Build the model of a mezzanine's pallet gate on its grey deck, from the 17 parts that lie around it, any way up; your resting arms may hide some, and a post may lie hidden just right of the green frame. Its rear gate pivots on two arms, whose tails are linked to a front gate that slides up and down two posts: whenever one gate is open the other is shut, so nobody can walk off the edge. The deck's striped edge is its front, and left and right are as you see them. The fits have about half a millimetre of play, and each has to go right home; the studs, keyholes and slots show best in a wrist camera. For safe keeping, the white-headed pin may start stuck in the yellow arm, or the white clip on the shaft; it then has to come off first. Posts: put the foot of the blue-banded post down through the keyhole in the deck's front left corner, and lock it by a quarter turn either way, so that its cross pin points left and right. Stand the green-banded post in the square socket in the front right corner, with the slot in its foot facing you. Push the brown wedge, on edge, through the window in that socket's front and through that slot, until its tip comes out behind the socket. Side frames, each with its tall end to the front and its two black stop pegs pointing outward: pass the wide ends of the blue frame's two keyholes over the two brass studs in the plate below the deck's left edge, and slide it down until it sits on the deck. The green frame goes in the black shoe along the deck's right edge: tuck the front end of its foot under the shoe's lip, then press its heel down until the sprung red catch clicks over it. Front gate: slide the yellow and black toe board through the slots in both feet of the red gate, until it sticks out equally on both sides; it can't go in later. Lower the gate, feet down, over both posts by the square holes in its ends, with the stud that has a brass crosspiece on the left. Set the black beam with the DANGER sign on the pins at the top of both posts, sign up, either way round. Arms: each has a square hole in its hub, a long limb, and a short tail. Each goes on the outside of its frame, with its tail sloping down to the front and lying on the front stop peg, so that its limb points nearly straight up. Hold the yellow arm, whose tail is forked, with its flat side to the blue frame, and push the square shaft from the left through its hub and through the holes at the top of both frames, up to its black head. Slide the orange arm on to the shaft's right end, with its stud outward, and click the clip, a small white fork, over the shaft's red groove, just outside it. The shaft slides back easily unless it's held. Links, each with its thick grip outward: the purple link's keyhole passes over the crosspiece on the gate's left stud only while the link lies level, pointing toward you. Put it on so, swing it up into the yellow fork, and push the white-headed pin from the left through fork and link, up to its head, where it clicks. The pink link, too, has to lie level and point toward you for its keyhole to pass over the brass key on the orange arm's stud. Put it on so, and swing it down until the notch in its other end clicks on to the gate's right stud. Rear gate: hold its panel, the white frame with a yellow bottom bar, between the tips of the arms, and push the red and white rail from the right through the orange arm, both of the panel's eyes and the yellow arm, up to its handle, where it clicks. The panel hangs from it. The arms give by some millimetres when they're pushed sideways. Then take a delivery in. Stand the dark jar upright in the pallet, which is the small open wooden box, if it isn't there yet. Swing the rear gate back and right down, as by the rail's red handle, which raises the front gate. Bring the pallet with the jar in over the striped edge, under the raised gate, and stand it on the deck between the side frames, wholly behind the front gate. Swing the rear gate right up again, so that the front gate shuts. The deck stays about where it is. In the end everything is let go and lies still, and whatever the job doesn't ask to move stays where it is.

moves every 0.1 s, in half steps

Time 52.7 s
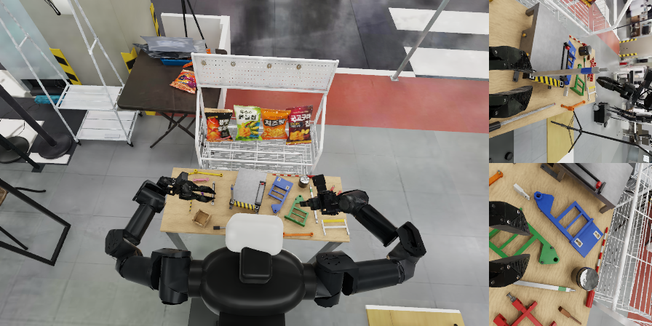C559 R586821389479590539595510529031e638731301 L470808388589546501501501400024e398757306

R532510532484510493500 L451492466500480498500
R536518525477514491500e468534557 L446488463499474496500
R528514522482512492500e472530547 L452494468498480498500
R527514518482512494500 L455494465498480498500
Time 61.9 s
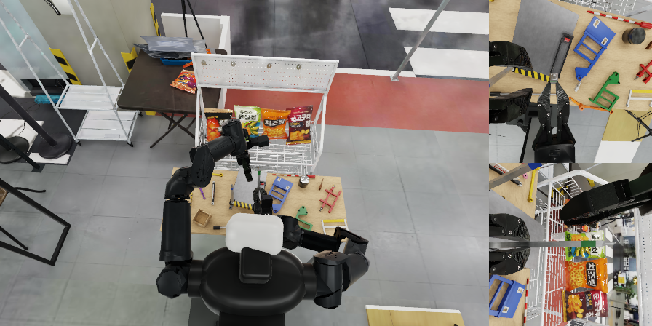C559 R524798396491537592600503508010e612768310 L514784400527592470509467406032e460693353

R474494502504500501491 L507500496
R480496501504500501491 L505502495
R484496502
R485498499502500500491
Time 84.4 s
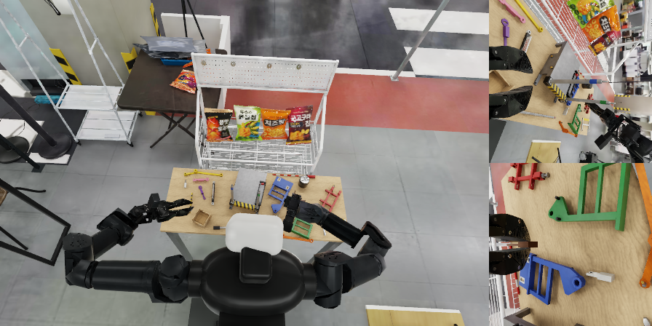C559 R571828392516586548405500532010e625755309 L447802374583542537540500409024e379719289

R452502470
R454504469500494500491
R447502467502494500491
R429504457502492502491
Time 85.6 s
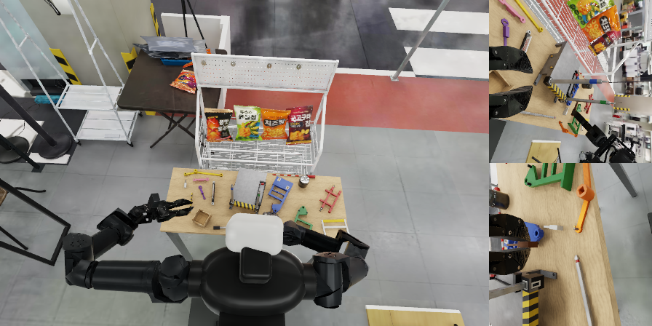C559 R541830374512584553403500523010e612770307 L447802374583542537540500409024e379719289

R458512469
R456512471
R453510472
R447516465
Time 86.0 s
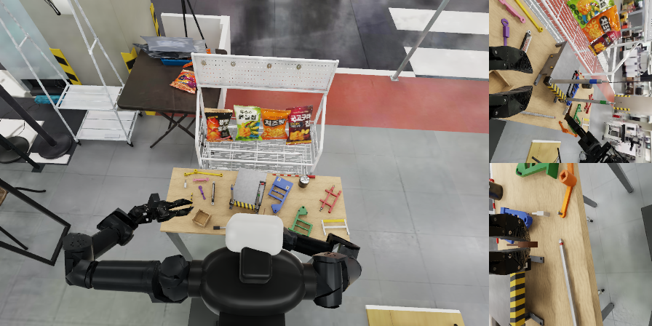C559 R531832368511584554402499521010e606775306 L447802374583542537540500409024e379719289

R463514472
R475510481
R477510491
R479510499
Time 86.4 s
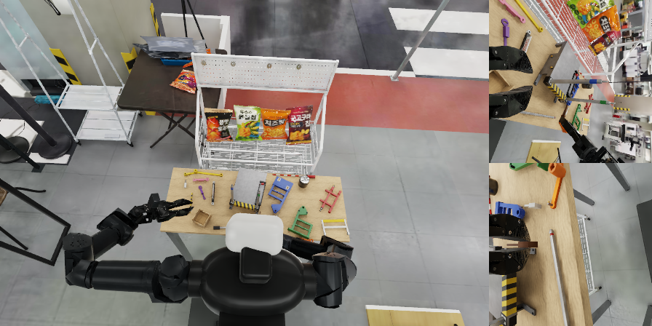C559 R527834365511584553402499521010e602778305 L447802374583542537540500409024e379719289

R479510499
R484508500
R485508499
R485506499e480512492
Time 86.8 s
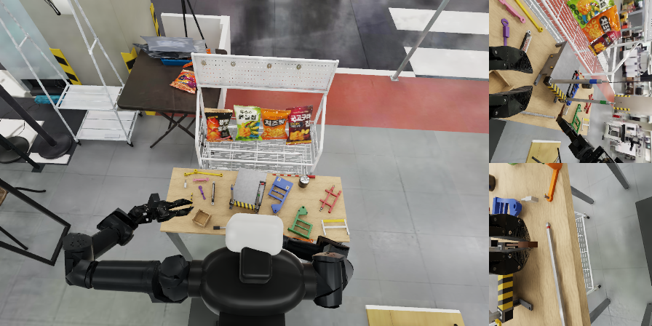C559 R523835365511584553402499521010e598779306 L447802374583542537540500409024e379719289

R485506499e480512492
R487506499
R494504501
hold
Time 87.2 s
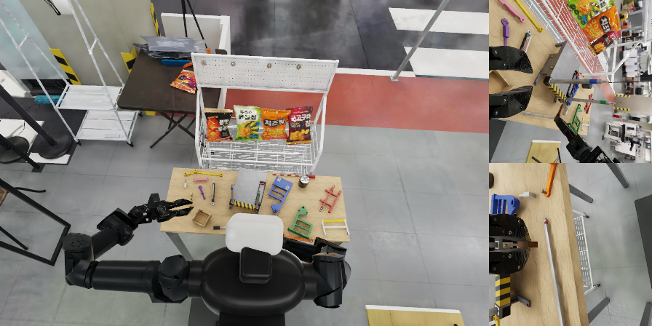C559 R521836365511584553402499521010e596781305 L447802374583542537540500409024e379719289

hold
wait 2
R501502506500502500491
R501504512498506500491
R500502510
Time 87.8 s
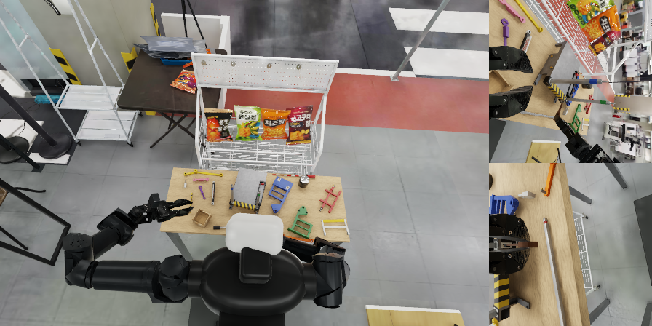C559 R521837365512585552403500523010e595781305 L447802374583542537540500409024e379719289

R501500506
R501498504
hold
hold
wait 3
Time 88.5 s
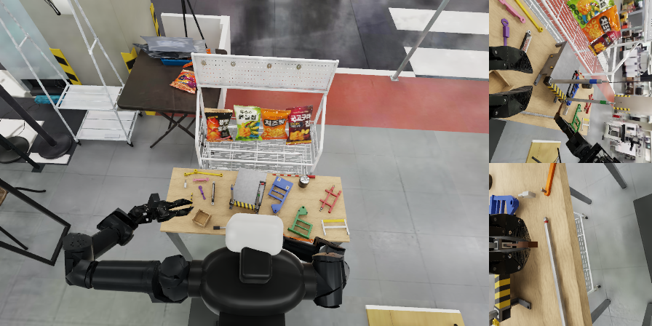C559 R521837366512585552403499524010e594781305 L447802374583542537540500409024e379719289

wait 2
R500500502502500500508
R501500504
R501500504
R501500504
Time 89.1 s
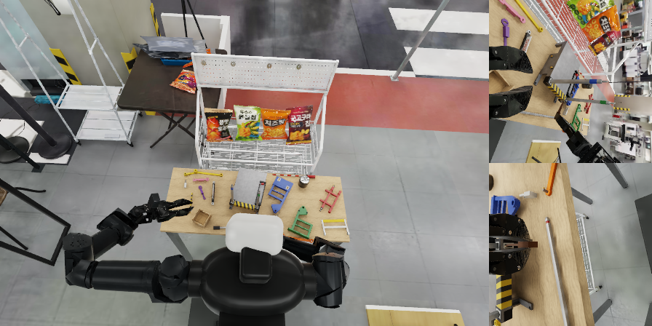C559 R521837367512584553403499524010e594781306 L447802374583542537540500409024e379719289

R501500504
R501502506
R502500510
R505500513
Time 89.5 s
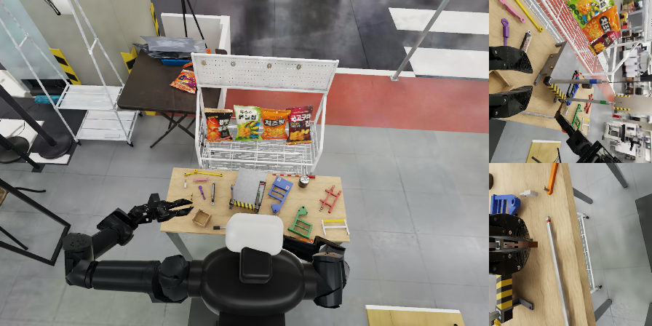C559 R521837368512584552403499524010e594781306 L447802374583542537540500409024e379719289

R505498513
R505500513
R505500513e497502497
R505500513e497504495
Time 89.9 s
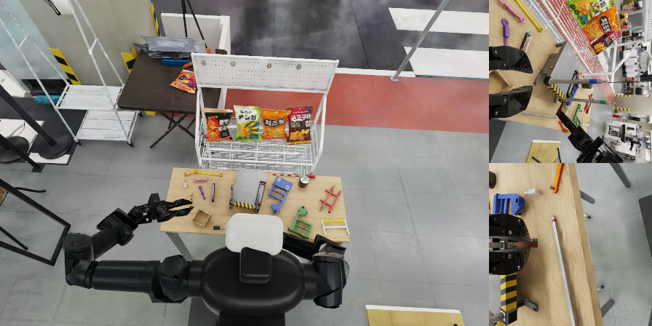C559 R522836371512584553403499524010e594780307 L447802374583542537540500409024e379719289

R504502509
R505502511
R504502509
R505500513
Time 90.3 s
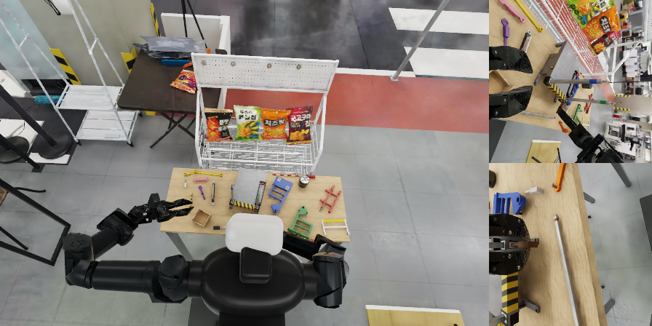C559 R523837373512584553403499524010e594780307 L447802374583542537540500409024e379719289

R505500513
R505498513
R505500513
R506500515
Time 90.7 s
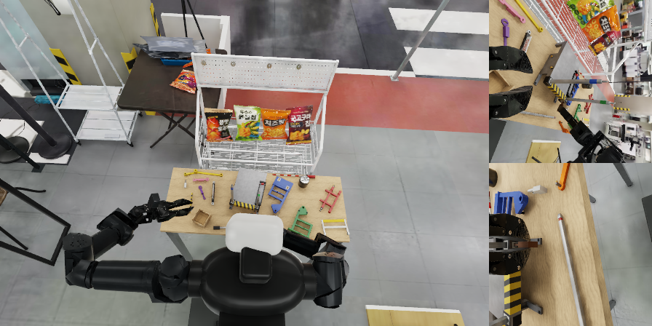C559 R523837375512584553403499524010e594780308 L447802374583542537540500409024e379719289

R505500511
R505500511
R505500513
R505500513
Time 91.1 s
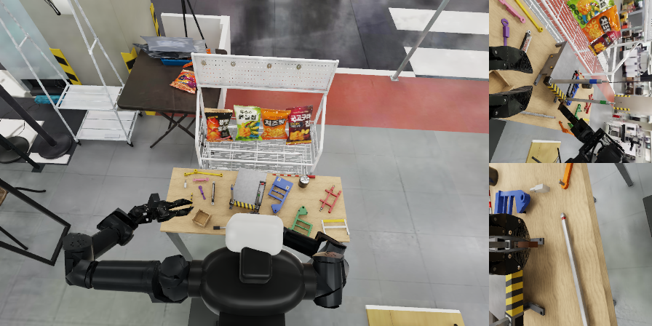C559 R523837377512585552403499523010e594780309 L447802374583542537540500409024e379719289

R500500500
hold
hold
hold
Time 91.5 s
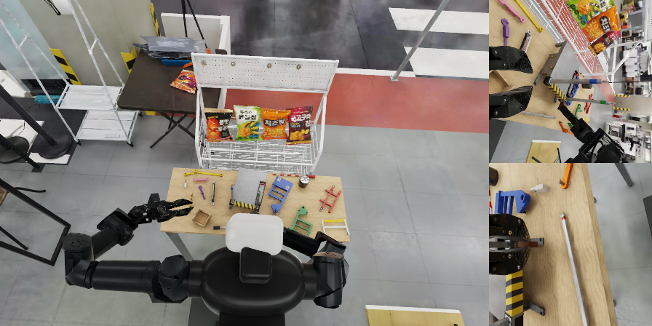C559 R523837377512584552403499524010e594780309 L447802374583542537540500409024e379719289

hold
R500500502498500500514
R500500502498500500514
R500500502500500500511
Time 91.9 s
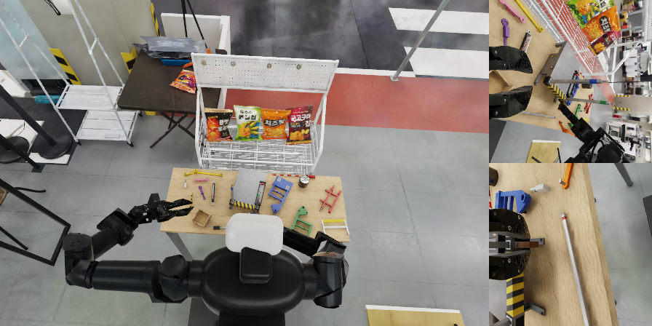C559 R524836377512584552403499524021e594780309 L447802374583542537540500409024e379719289

R500502498500498500505
hold
hold
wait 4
R498488492
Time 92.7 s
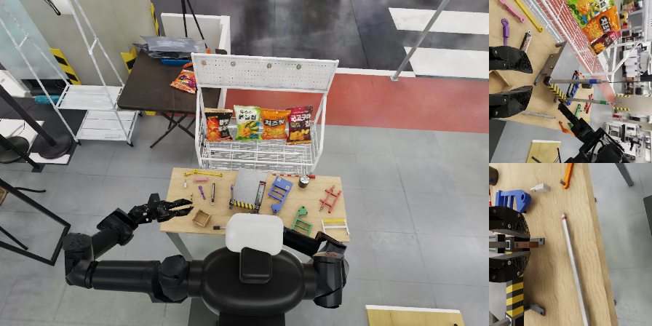C559 R524836377512584552403499523023e594779309 L447802374583542537540500409024e379719289

R497476486
R492456473
R490442465
R520462479499508504500
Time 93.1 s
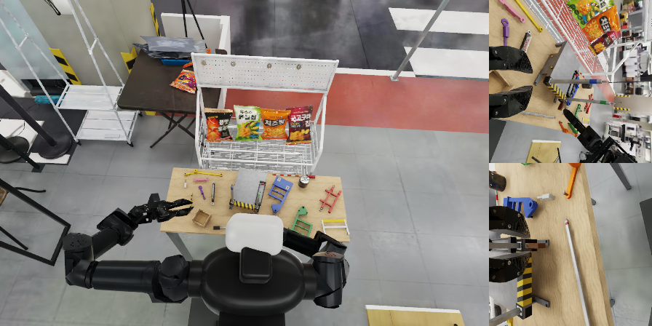C559 R523828372512585552403499524023e596779309 L447802374583542537540500409024e379719289

R555488500497514507500
R576502509497518505500
R573500512497520505500
R572502510497522507500
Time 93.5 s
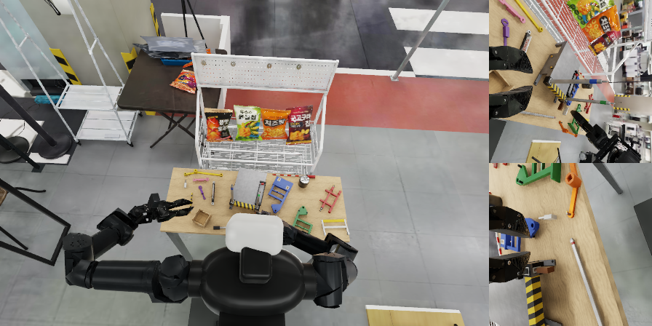C559 R537827373515586548407496536023e604776305 L447802374583542537540500409024e379719289

R573500512497522507500
R572502510495524507500
R573500514495526507500
R565500514497524507500
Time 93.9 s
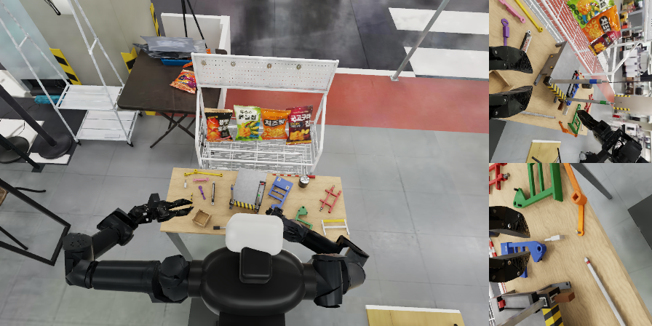C559 R549828375518588543413493549023e611774301 L447802374583542537540500409024e379719289

R565500516497526507500
R569504515496528509500
R556502514497522507500
R557502516495524507500
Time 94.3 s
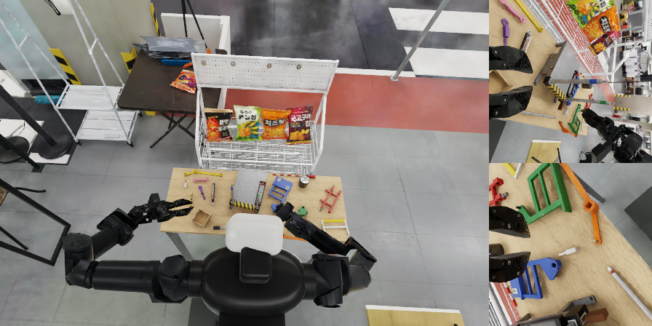C559 R562828378520590538423490563023e615771299 L447802374583542537540500409024e379719289

R562504519494532510500
R571502525494538510500
R562504521494536510500
R554502522494536510500
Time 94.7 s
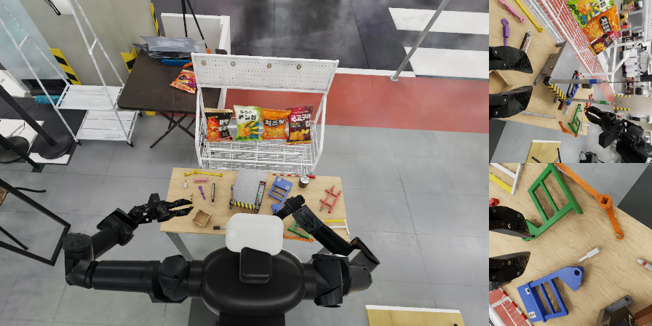C559 R573829382520593529441488580023e617770298 L447802374583542537540500409024e379719289

R546504520494536510500e500494516
R534502525494536512500e495494524
R531500526494534510500
R518500527496536509500
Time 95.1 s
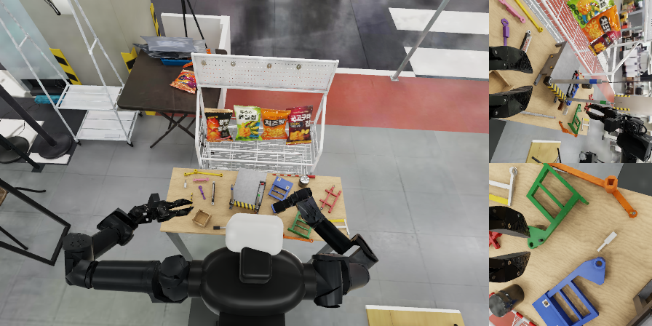C559 R581830386519596518467489594023e615770303 L447802374583542537540500409024e379719289

R511500528496536511500
R500500529494534512500e476502538
R496500528494536512500e477496542
R486500530494534512500
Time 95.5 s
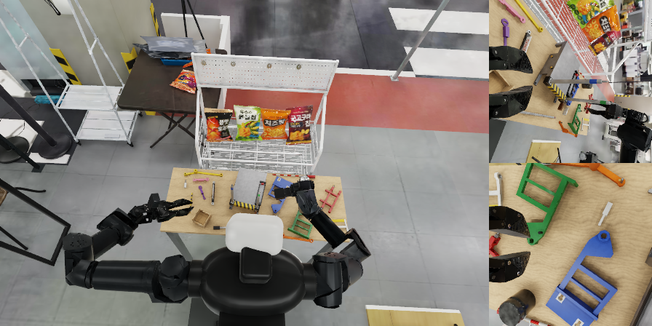C559 R581830391515598510492491599023e609771310 L447802374583542537540500409024e379719289

R480502527494534512500
R471500527494536512500
R465500528494536512500e463488554
R458500530494534512500e469472562
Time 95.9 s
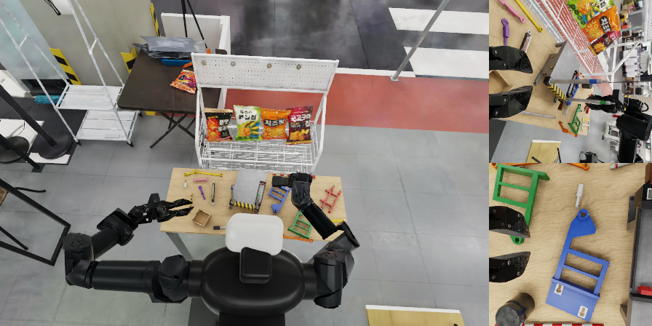C559 R576831395508600503516496599023e602771317 L447802374583542537540500409024e379719289

R456498533495534507500
R444498531495532507500
R442500526496526509500
R457500520497520507500
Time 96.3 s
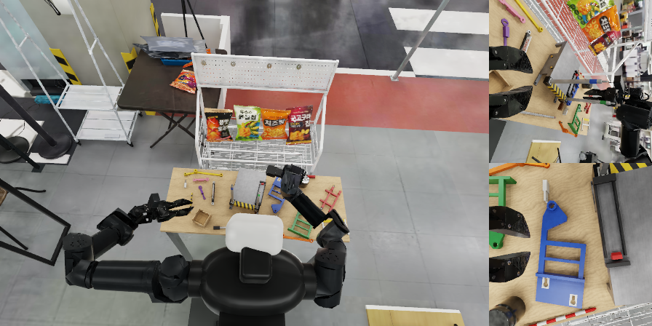C559 R565831401501600499539501592023e592767329 L447802374583542537540500409024e379719289

R472512511497514505500e477484526
R479520507498508502500e488484521
R489518507500504498500
R489516505498504500500
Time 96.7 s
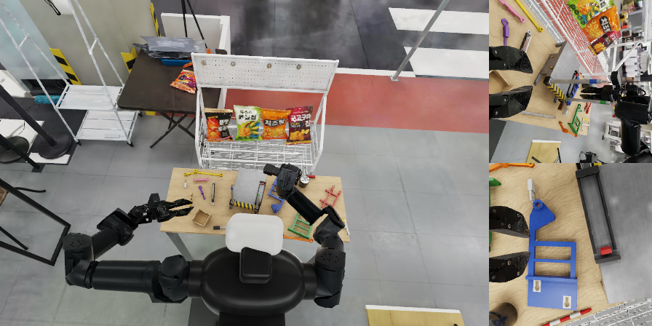C559 R561835402500600497544503590023e589765332 L447802374583542537540500409024e379719289

R488514503
R490512502e496490511
R488512503500504502500e499486513
R495508505
